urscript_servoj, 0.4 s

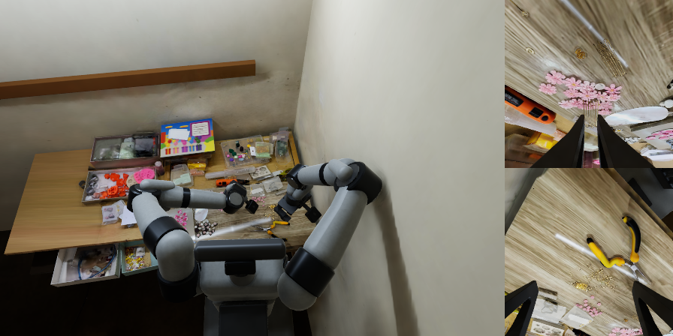R joints -108 33 -127 -101 -77 -37 4, 297 -176 120, -2 0 -100, -71 70 1, 89. L joints -62 27 -94 -111 -44 59 -80, 378 72 57, 20 33 -92, -87 49 -1, 11. Camera -188 -23 1191, 54 -1 -84, -2 -100 0
servoj([-1.8795, 0.5766, -2.2105, -1.7575, -1.3401, -0.6473, 0.0656]) # right
rq_move(3) # right
servoj([-1.0772, 0.4791, -1.6473, -1.9309, -0.7593, 1.0259, -1.3889]) # left
rq_move(223) # left

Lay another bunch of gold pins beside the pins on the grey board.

servoj([-1.0512, 0.3856, -1.7336, -1.9685, -0.7408, 1.2625, -1.4020]) # left
rq_move(236) # left
